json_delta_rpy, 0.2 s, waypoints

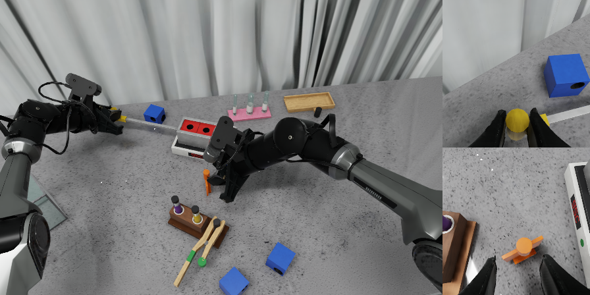R 374 10 86, 27 60 -75, 91 -42 -1, 32. L 594 244 73, 66 -49 -57, -59 -81 0, 17. Camera 8 50 657, 60 -8 -80, -14 -99 0

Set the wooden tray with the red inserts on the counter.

{"right": {"position": {"x": 12.0, "y": -33.9, "z": 18.1}, "rotation": {"roll": 1.0, "pitch": -1.7, "yaw": -3.3}}, "left": {"position": {"x": 0.1, "y": -2.8, "z": 0.2}, "rotation": {"roll": 0.5, "pitch": 0.0, "yaw": -0.5}, "grip": 0.00}}
